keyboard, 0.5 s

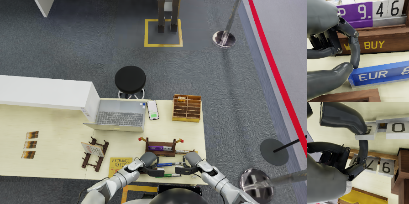R 193 1350 271, -36 93 1, -4 -3 100, 6, tips 64 101 103, 63 113 139, 46 91 76, 21 106 83, 1 113 79. L 20 1340 260, 43 90 -11, -38 7 -92, 0, tips 58 -117 75, 55 -127 120, 32 -104 59, 13 -114 66, -8 -116 61. Camera 1385, 0 88 47, 100 0 0

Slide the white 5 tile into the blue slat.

R> a10 r1 s1 x6
